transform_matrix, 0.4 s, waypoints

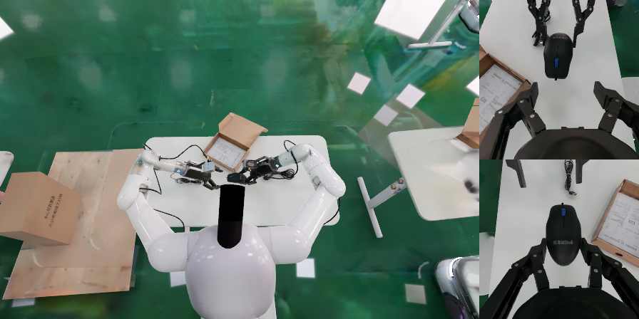R 422 -61 174, 6 66 -75, 99 -10 -1, 56. L 414 41 188, 0 -74 -67, -100 1 0, 88. Camera -131 -35 1479, 45 -2 -89, -6 -100 -1
right matrix: 0.084 0.995 0.061 0.422 0.741 -0.103 0.663 -0.061 0.666 -0.010 -0.746 0.174; gripper: 0.056
left matrix: -0.005 -1.000 -0.003 0.414 -0.672 0.006 -0.740 0.041 0.740 -0.002 -0.672 0.188; gripper: 0.088

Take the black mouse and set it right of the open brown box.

right matrix: 0.194 0.966 0.169 0.455 0.720 -0.257 0.644 -0.112 0.666 -0.003 -0.746 0.175; gripper: 0.015
left matrix: -0.007 -1.000 -0.001 0.415 -0.670 0.005 -0.742 0.054 0.742 -0.004 -0.670 0.205
